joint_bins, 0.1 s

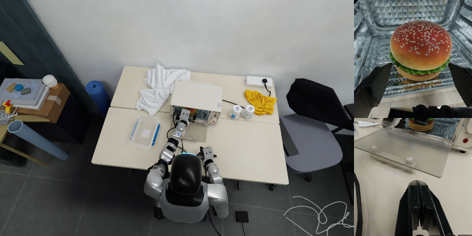R joints 3 -14 9 -44 12 44 7, 272 -87 48, 86 37 -36, 40 -92 -1, 0. L joints -72 2 -14 66 -22 9 9, 495 4 58, 91 -25 -33, -25 -97 3, 81. Camera -127 34 1131, 47 3 -88, 9 -100 2

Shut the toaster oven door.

128 128 128 127 128 128 128 0 128 128 128 128 128 129 128 255
